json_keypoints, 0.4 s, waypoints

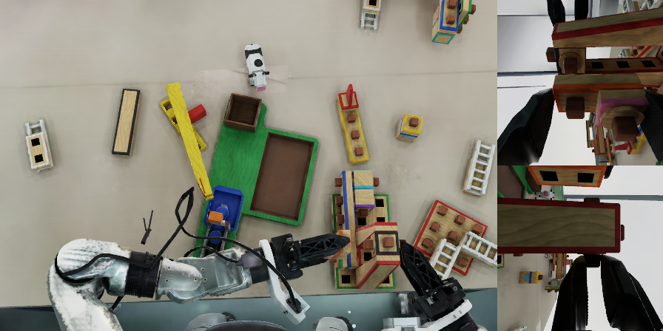R 193 -215 171, 87 49 -1, 1 0 100, 13. L 200 -124 150, 20 -98 -7, -3 6 -100, 63. Camera 78 5 928, 31 -1 -95, -2 -100 0
{"right": {"points": [87.9, -273.6, 172.1, 192.6, -215.3, 154.5, 192.8, -215.1, 187.7]}, "left": {"points": [175.4, -6.5, 158.3, 198.5, -121.2, 108.8, 200.6, -126.4, 192.1]}}

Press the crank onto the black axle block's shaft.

{"right": {"points": [87.7, -273.4, 172.2, 192.6, -215.3, 161.1, 192.7, -215.2, 181.1]}, "left": {"points": [172.0, -16.9, 157.8, 196.8, -133.2, 131.1, 197.9, -135.0, 173.6]}}
